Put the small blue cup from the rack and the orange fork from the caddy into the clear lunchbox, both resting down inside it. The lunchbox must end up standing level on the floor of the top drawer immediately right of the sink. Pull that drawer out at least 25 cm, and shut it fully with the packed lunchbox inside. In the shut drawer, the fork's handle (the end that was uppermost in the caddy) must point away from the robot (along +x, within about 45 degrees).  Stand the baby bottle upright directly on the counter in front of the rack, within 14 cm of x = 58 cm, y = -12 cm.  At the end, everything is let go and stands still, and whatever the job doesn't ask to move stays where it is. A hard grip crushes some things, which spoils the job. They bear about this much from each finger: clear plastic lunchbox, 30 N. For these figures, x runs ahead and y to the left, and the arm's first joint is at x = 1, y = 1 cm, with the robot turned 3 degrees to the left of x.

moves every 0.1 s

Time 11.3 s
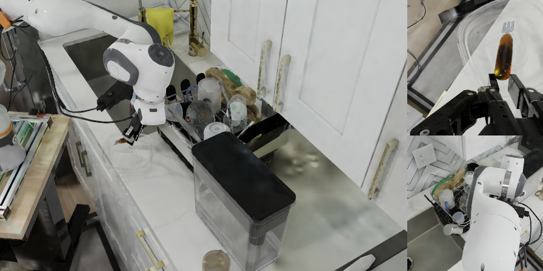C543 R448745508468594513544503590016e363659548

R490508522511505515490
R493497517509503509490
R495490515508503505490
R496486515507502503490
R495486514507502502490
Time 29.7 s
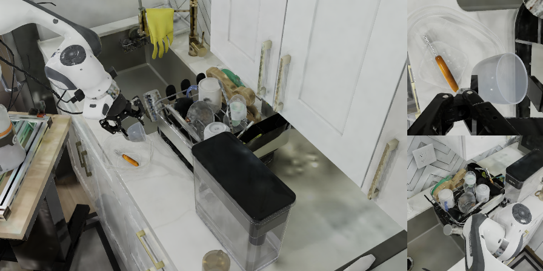C543 R449748526535591521583459539053e320648548

hold
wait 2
R500510499
R500519499
R501531499
R504540497
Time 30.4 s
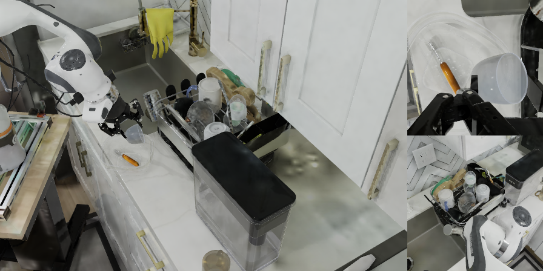C543 R447752527534591523583459539053e321648548

R507539496
R508535494497501499490
R508527494497501499490
R508521493497501499490
R507514493497501498490
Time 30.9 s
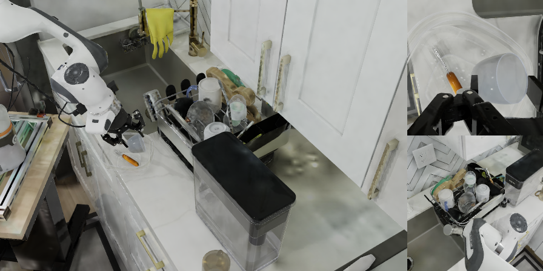C543 R447762527533591523583460539053e327648548

R506509493497501498490
R506506493497501498490
R505505494497501498490
R506504494497501498490
R505504494497501499490
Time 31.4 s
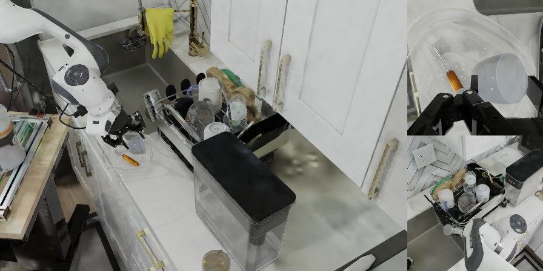C543 R448763526534591522583459539053e328648548

R504504495
R503504497
R502502498
hold
hold
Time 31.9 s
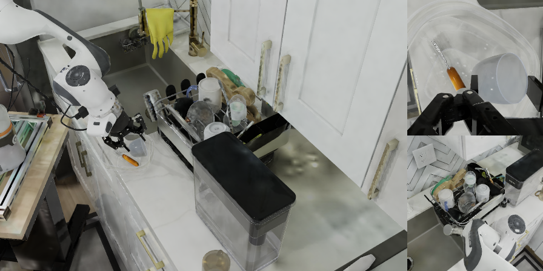C543 R449764525535592520583460539053e330649549

hold
hold
hold
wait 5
R499500501501500500514
R499500501501500500513
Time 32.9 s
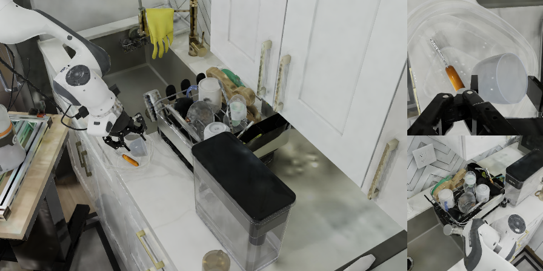C543 R449764525535592520583460539056e330649549

R499500501501500500513
R499500501501500500506
hold
hold
hold
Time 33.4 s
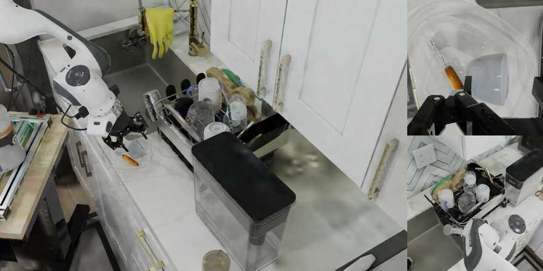C543 R449764525535591520583460539065e330649549

hold
hold
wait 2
R497489499498500503500
R495478497497500505500
R492462488495500509460
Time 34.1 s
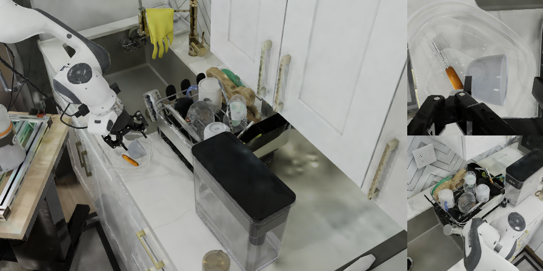C543 R448763526533592521583461540065e329648549

R488449480494500511460
R487462455497499510462
R486481433500497507471
R487503414502496505480
R489518405503494505489
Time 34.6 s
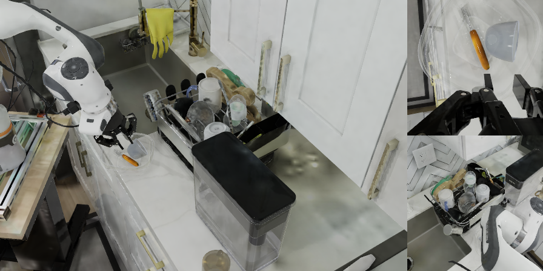C543 R443750511524595522584468543026e326648547

R496527404505494504500
R502532404505493504500
R510542408506493502500
R516552411507492500500
R522566418509493497500
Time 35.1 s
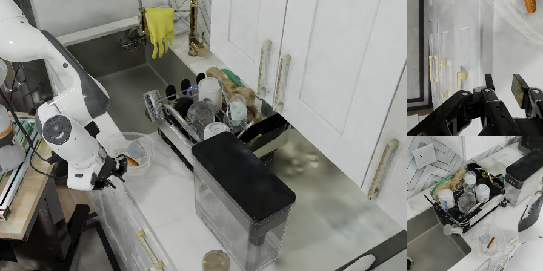C543 R440758479525591534580461545024e351655542

R526576423511493495500
R529584428513493494500
R530586431514493493500
R529584436514494492500
R528581439514494492500
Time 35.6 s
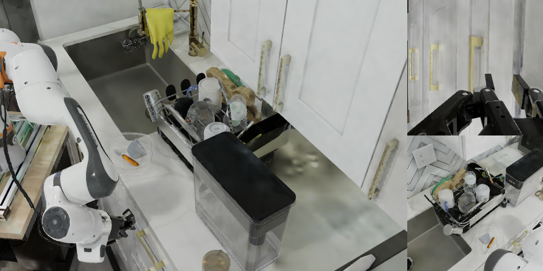C543 R448783455533580551571444543024e375681518

R529572458511496495500
R530565474508497497500
R528550489504497500500
R524537499
R516523500
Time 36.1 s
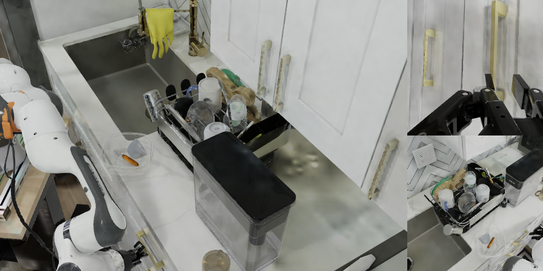C543 R458804447535571561563434540024e377710501

R509513498500502503500
R502508496500503503500
R499508496501503504500
R498509496501503504500
R498509497501503504500
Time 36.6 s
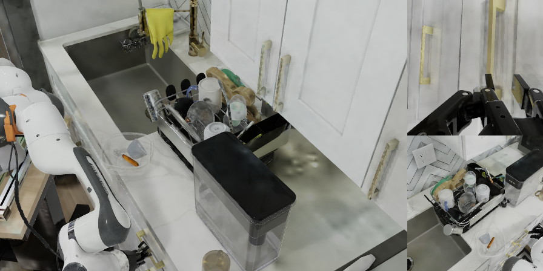C543 R460804447535571561564434541024e378712501

R497510497501503503500
R498508498501502502500
R499506498
R501502499
hold
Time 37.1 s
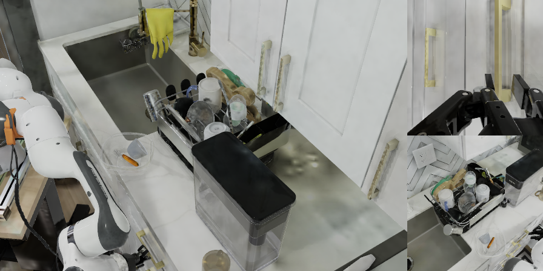C543 R459807446535571561566435538024e378714500

hold
hold
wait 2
R498501500
R498501500
hold
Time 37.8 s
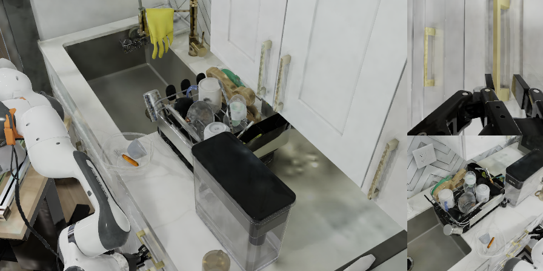C543 R459806446535571561566435538024e378714500

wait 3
R504507506
R507514512
R509519516
R509521518
R508520516
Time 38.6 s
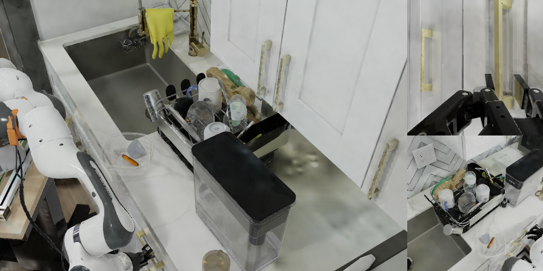C543 R462811450535571561566435537024e379714501

R507517514
R504512509
R502507505
R501504502
R500503500
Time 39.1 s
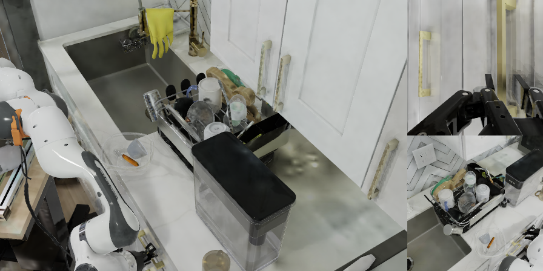C543 R463814453534571561567436538024e380715502

R500503500498499499476
R501502501499499500476
R501501501499500500479
R500501500499500500488
R500501500499500500490
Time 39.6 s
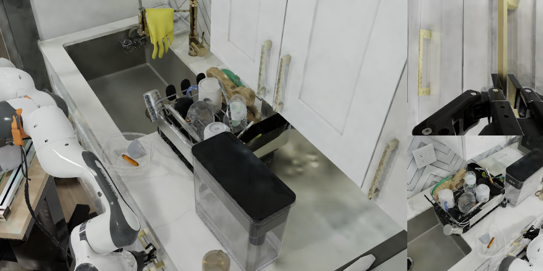C543 R463814453534571561566435539010e380715502

R500501500499500500490
R500501500499500500490
hold
hold
hold
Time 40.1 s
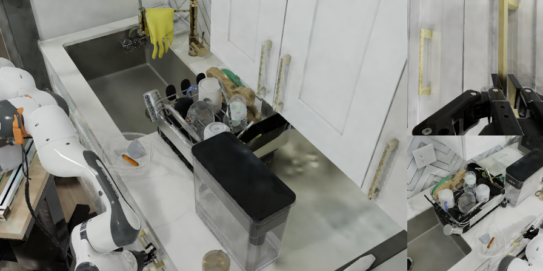C543 R463814453534572560566436539010e381714503

hold
hold
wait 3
R493501496
R486501492
R470501483
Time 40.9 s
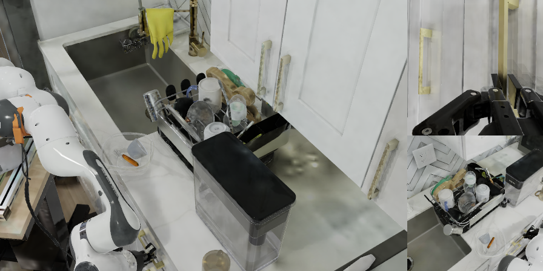C543 R463814453535572560566436539010e380714503

R455501474
R437501464
R424501457
R416501452
R414501451
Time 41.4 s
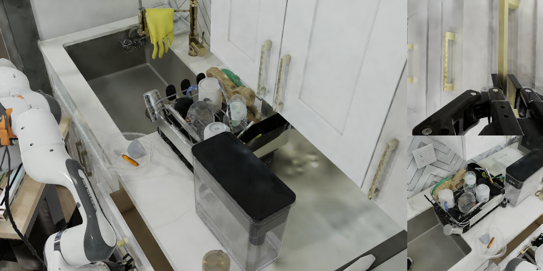C543 R448814444537571560565434539011e376712499

R415501452
R419501454500499503490
R423501457501499503490
R427500459501498503490
R435500464501497503490
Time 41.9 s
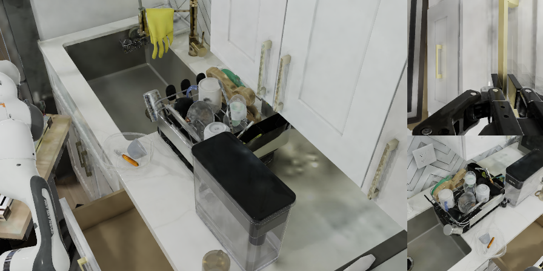C543 R421814428538572558565435538011e365712491

R442500468502497503490
R455500475502496503490
R466500481502496503490
R478500489502496503490
R487500494502496503490
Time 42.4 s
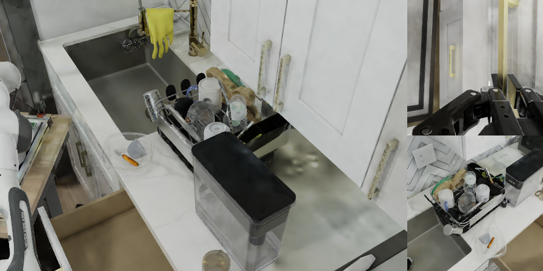C543 R406814419538572558565435538011e358716486

R492500497502496503490
R493500497502497503490
R493500497502497503490
R493500497502497503490
R493500497502497503490
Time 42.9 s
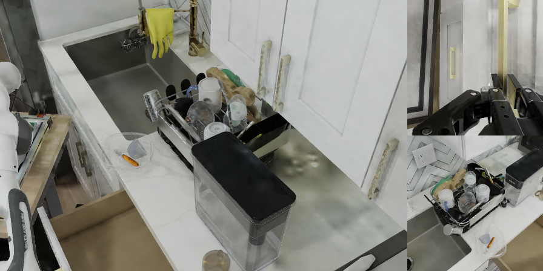C543 R406814419537572559565435538011e357717485

R493500497501498503490
R494500497500498502490
R494500497
R494500498
R494500498500498502514
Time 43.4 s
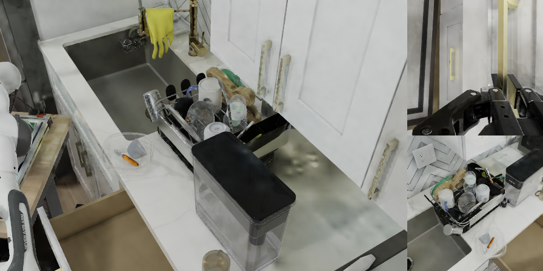C543 R406814419537571560565434538011e357718485

R494500498500498502512
R494500498500498502511
R498497496
R499495495
R499495495
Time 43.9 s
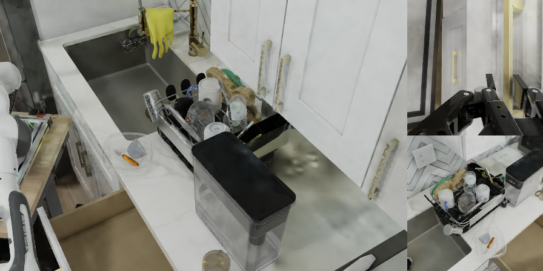C543 R405816420535571561566435538022e357719485

R499495495
R499495495
R500495496
R501495496
R502496497
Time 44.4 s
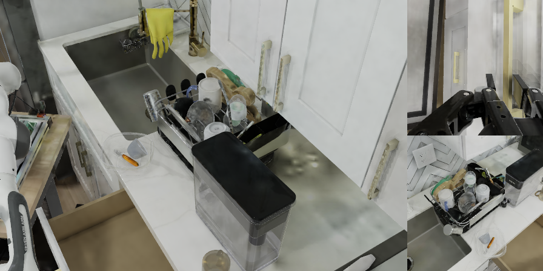C543 R404815419534572561566436539022e356720484

R499491493498501503500
R495487489496501506500
R493478487493501510500
R490470486490501513500
R492450491485502518500
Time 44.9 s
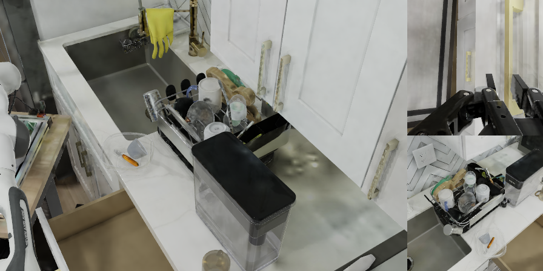C543 R400811414526579556572445543022e357716486

R500432500481503521500
R511419519480500520510
R517411537480498517510
R525423561487490505507
R529439580495484494500
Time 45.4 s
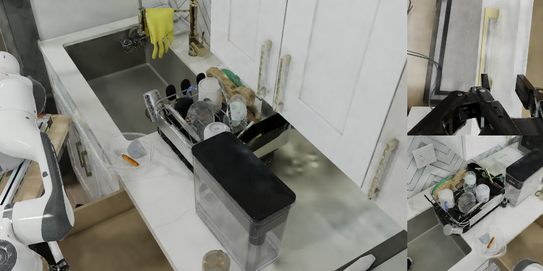C543 R405783416503593535578476558032e368692502

R530456591502479486500
R528466593505475483500
R529468594506473481500
R533467595506472480500
R535465596506471479500
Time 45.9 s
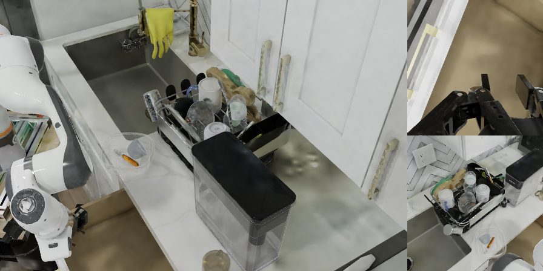C543 R417768443505591542552461576032e367673519

R536464596506471479500
R535468597505472481500
R534473598505474484500
R532483597504478488500
R531492594503481491500
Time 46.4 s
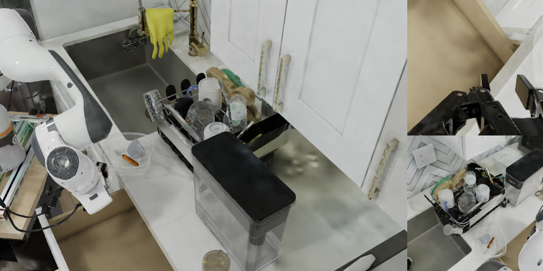C543 R432758472505587549519451585032e361663530

R525499582502485493500
R520503571501488495500
R512503555501492496500
R506503543500494496500
R501501530500497496500
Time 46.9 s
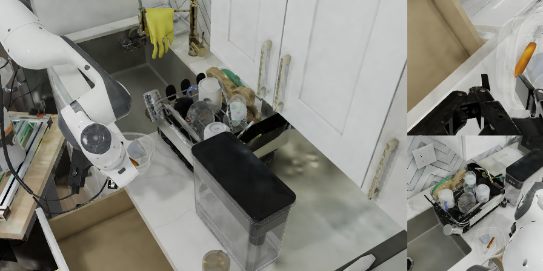C543 R440758490500586551507449586032e360661536

R497500522501499496500
R496499518501500497500
R496499517501500497500
R497500517501500497500
R497500517501500497500
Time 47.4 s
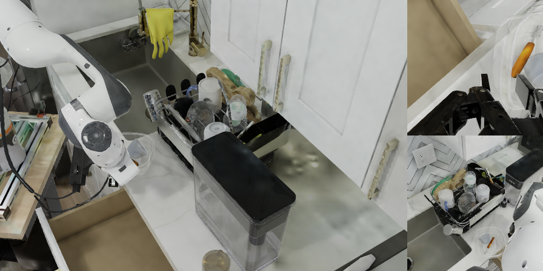C543 R441758492501587550506450586032e359660537

R496500516501500497500
R496502515
R495504511
R496505506
R499505502
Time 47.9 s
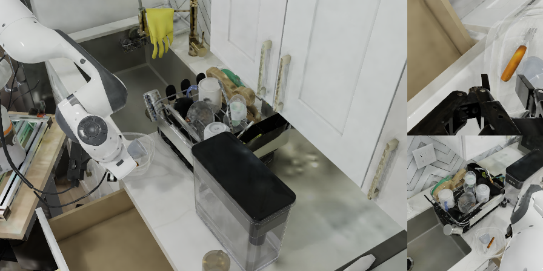C543 R439758496502586550505449586032e356657539

R501503499
R503501498
R503500498
R502500497
R502500497
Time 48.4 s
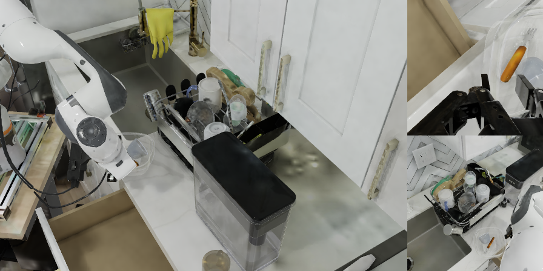C543 R439758496503586551505449586032e356657539

R502500497
R502500497
R502501498
R502501498
R501501499
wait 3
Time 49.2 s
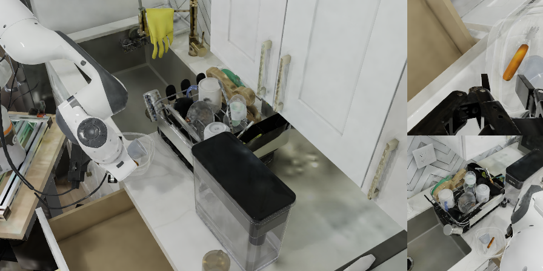C543 R440758496503586551505449586032e357658539

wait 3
R499506504
R500513508
R500521512
R500527515
R501530516
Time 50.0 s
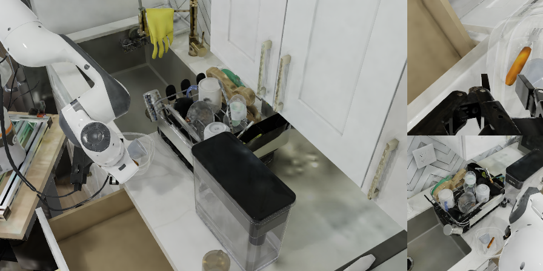C543 R440762498502585552505448585032e358659539

R501529516
R501525515
R500522513
R500518512
R500515510
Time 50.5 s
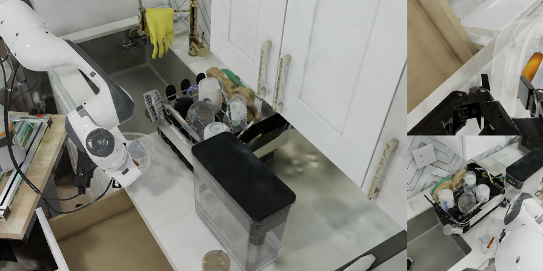C543 R440771502501585552505448585032e360659539

R500511508
R500507506
R500505504
R500504503
R500503503499500499484
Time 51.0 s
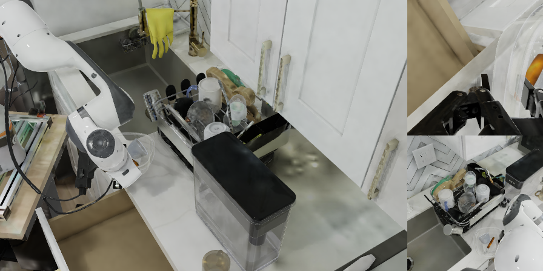C543 R440773503502586552505448585032e360659540

R500502504499500499484
R499500503499500499488
R499499502
R498497501
R498497500
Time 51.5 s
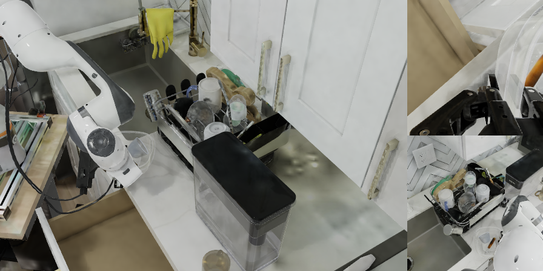C543 R441774504502586551504449586016e360659540

R498497500
R499497499
R499498499
hold
hold
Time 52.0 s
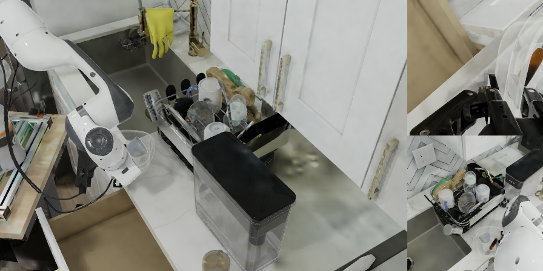C543 R441773504503586551504449586016e359659540

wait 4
R499496499
R499492499
R496485497497500501500
R494478495494500501500
R493477495493500502500
R494479497494501501500
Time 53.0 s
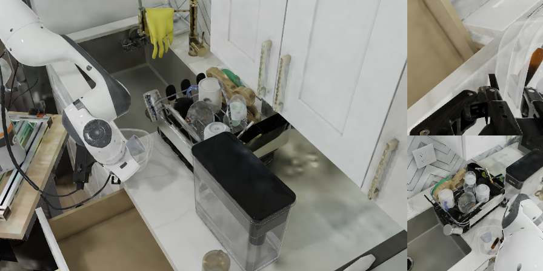C543 R440768502503588547503453588016e356657541

R495487500496501501500
R497495502497501501500
R498500502498501502500
R500502502498501502500
R501502502
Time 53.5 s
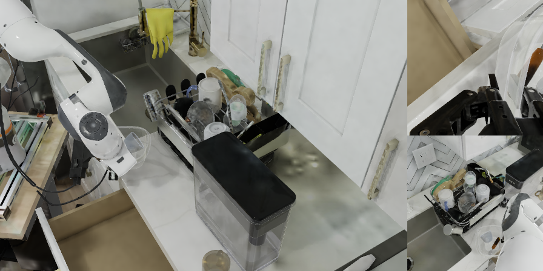C543 R438765502503589546503454589016e353655542

R501502501
hold
hold
hold
R499499498
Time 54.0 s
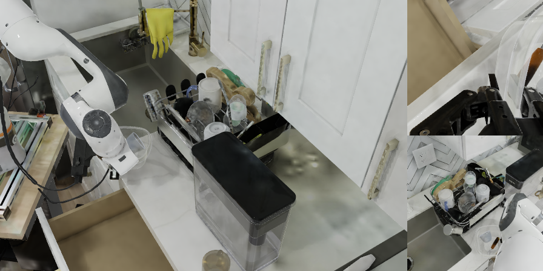C543 R439766502502590544504456590016e353655542

R499499498
hold
hold
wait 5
R498500489500496500500
R496500479500492500500
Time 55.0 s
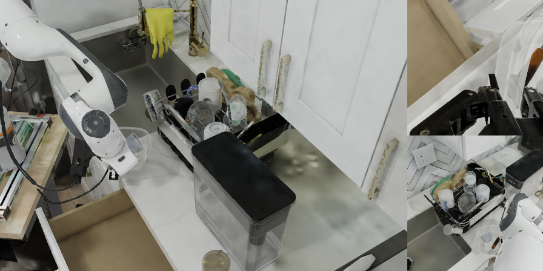C543 R438766501502590544504456590016e354656542

R493500458501484500500
R491500440501478501500
R491503427502474502500
R492506421502472502500
R494509420502471503500
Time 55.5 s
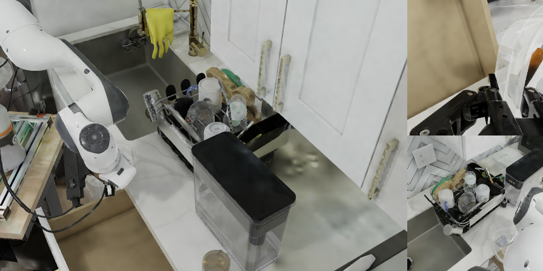C543 R433763481492591541480458589016e361661535

R495510421502470503500
R496512425503471503500
R498513430503472503500
R501527448504478502500
R505540464504484502500
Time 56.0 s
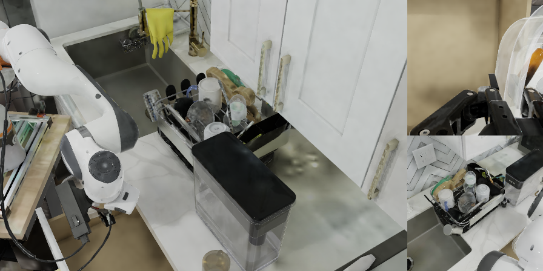C543 R430766456479591535455459579016e372675523

R506554481504490502500
R506561492504493502500
R506570495503495500500
R506576495503497499500
R504581496503498498500
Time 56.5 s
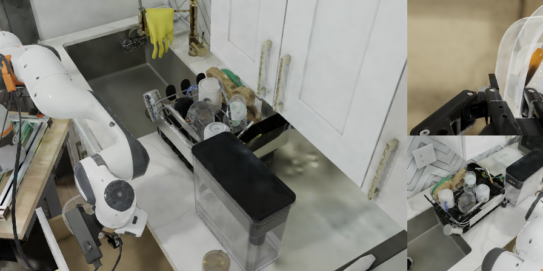C543 R431786453474590534452457576016e378685518

R503583498503499498500
R503582500504499497500
R504580501504499497500
R505569502504500496500
R506558502504500496500
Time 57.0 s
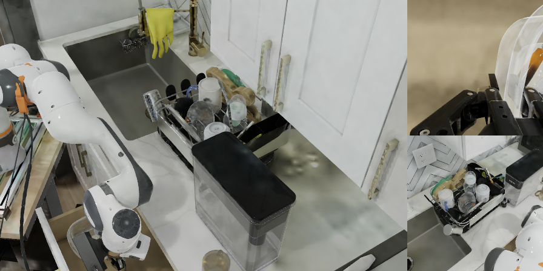C543 R430812453472590533451457576016e383696514

R507544501505501496500
R508534501505501496500
R508528500505501495500
R508526500504501495500
R508522501504501495500
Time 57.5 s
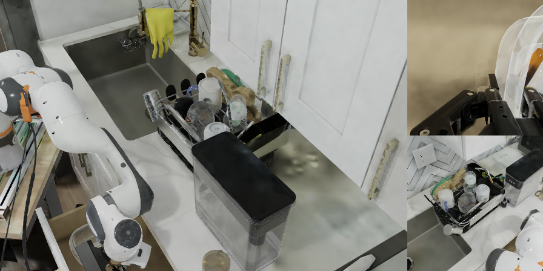C543 R430820453472590533451457576016e384701513

R507519502505501496500
R507516502505501496500
R507514502505501496500
R506514502505501496500
R506513503505501496500
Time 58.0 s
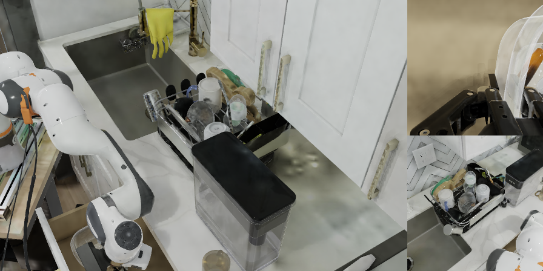C543 R431822453473590534451457576016e384703512

R504512502504500497500
R502509501503500498500
R502504501
R502500501
R501497502
